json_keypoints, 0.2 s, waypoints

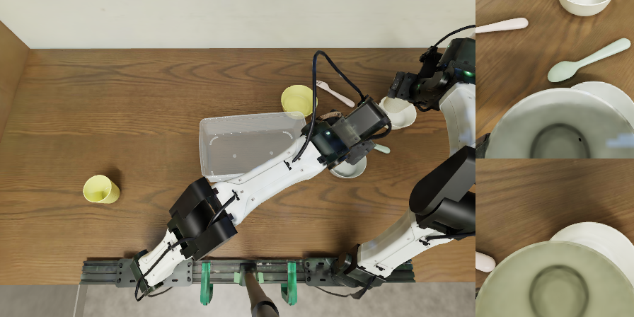R 480 -448 157, 52 -17 -84, -31 -95 0, 76. L 333 -250 190, 46 -51 -72, -75 -67 -1, 76. Camera 63 32 788, 32 0 -95, 0 -100 0
{"right": {"points": [418.2, -428.0, 258.0, 495.1, -402.2, 157.3, 465.7, -493.8, 157.3]}, "left": {"points": [278.0, -188.1, 276.7, 297.5, -281.5, 189.5, 369.2, -217.6, 190.0]}}

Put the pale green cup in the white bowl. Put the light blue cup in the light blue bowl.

{"right": {"points": [425.0, -454.8, 234.3, 496.7, -452.5, 134.2, 476.8, -504.2, 134.1]}, "left": {"points": [277.1, -215.1, 249.2, 303.0, -298.7, 162.4, 348.6, -266.5, 163.0]}}
